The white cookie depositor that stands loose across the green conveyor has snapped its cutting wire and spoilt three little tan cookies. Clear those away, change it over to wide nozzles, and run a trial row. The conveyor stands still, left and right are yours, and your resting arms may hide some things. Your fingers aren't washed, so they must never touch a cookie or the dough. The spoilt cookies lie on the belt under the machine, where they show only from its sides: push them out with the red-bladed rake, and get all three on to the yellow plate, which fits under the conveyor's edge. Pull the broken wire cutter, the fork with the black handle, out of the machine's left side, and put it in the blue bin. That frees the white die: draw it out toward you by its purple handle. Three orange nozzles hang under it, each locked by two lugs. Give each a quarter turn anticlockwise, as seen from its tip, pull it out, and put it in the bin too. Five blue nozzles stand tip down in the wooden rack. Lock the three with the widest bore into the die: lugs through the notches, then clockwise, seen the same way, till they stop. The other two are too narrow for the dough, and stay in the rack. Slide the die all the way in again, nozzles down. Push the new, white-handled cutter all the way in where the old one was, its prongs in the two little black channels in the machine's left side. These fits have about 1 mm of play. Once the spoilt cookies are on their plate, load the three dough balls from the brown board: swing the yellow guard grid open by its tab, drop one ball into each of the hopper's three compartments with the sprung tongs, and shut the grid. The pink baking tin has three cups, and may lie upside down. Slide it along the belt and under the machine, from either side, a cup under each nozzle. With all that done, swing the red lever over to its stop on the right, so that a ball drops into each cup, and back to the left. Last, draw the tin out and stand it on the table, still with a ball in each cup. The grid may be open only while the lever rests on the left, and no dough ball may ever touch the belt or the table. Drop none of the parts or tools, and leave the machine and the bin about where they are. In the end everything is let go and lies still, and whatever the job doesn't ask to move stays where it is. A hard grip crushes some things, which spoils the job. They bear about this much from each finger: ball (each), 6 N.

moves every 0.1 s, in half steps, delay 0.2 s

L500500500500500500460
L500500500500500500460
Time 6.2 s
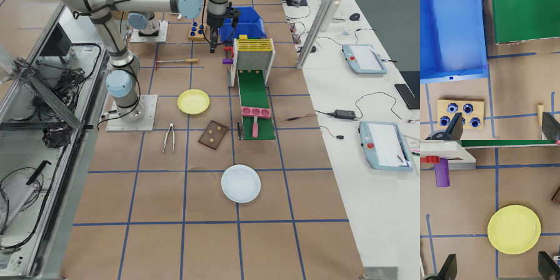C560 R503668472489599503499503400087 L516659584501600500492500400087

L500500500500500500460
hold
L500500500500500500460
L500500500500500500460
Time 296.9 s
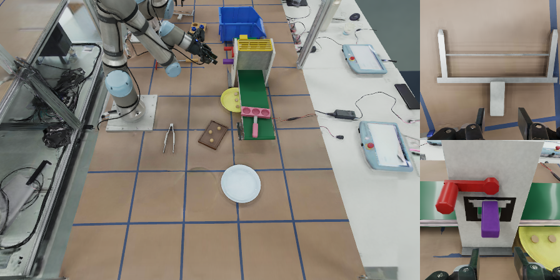C560 R510708498581559497499496400042 L445727669498599486598500482041

R521512444498512510500
R530522403498520518500
R536532363500530524500
R535540323503540530500
R526546286505548536500
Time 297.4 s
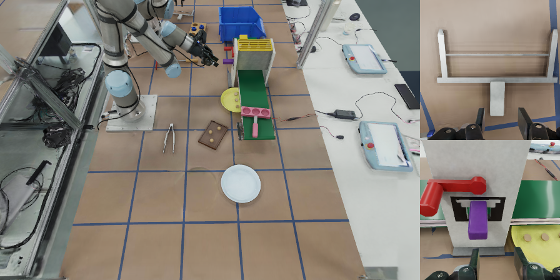C560 R511709494579561495497496400042 L445727669498599486598500482041

R510552254509556542500
R487556230513564548500
R482544286513552538500
R458546279517556540500
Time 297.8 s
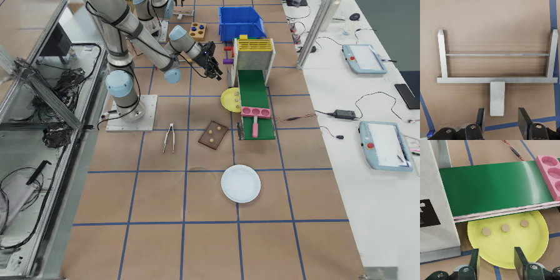C560 R516714468566572481477495403042 L445727669498599486598500482041

R432546273523562540500
R400548258529572544500
R411538309525558534500
R385536312531564535500
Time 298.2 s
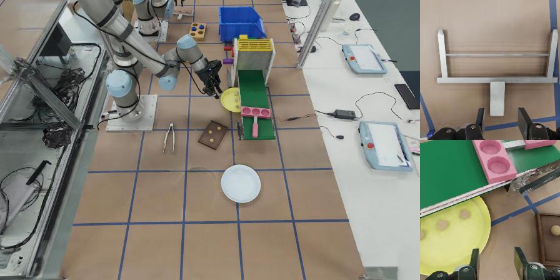C560 R512720440547584472455495411042 L445727669498599486598500482041

R363534324535570533500
R335532327543578535500
R315530339547586533500
R304524365551588529500
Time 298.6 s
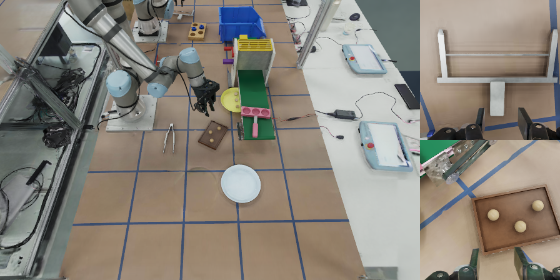C560 R498725416525593473433497426042 L445727669498599486598500482041

R304518395552588525500
R313510425552586519500
R329504451550582515500
R350498473548576511500
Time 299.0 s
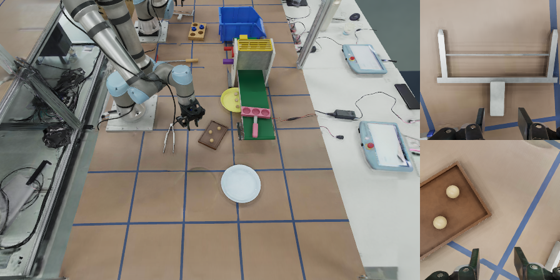C560 R479728400507599484414498450042 L445727669498599486598500482041

R374494488542568507500
R398492498536558503500
R422492503528546502500
R446494505520534500500
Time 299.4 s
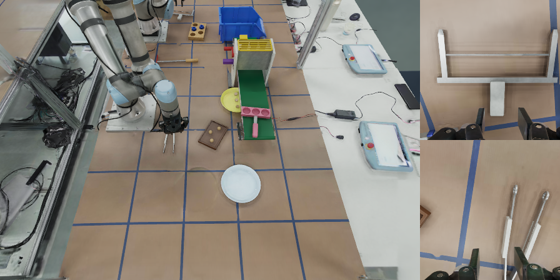C560 R458728394499600504402499481042 L445727669498599486598500482041

R468496505514522500500
R482498504508512500500
R492498502504506500500
R496500500
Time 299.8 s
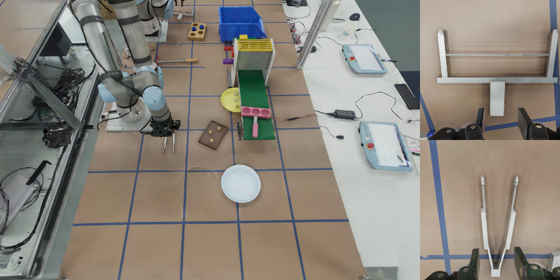C560 R449727394500599516400500500042 L445727669498599486598500482041

hold
hold
hold
hold
